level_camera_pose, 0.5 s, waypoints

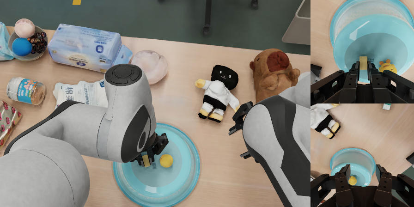R 199 801 133, -32 94 -14, 42 1 -91, 49. L -25 901 106, 10 93 -37, 96 0 27, 14. Camera 1020, 0 96 27, 100 0 0
R550700283468594486542501409049 L494725276510593463596500527014

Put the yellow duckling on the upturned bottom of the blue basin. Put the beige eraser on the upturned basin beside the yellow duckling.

R553700283469594486542500409048 L494726277510593464596500528000
